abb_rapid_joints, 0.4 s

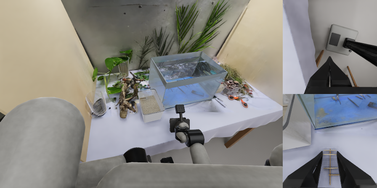R joints 32 7 -10 -126 -8 45 -1, 473 -128 29, 74 7 -67, 9 -100 -1, 40. L joints -4 49 -76 -139 3 77 1, 194 27 48, 6 -20 -98, -97 -26 -1, 0. Torso joints 672. Base. Camera 68 62 663, 70 1 -72, 2 -100 1
T_ROB_R: MoveAbsJ [32.5,6.9,-9.8,-125.5,-7.7,45.4,-1.0], vmax, fine, tool0;
T_ROB_R: g_MoveTo 39.7;
T_ROB_L: MoveAbsJ [-4.2,49.3,-75.6,-138.6,2.5,77.3,0.9], vmax, fine, tool0;
T_ROB_L: g_MoveTo 0.0;
Set_torso [671.9];
Set_base [0.0,0.0,0.0];

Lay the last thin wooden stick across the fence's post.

T_ROB_R: MoveAbsJ [32.6,6.7,-10.0,-124.4,-7.9,44.3,-0.9], vmax, fine, tool0;
T_ROB_R: g_MoveTo 34.0;
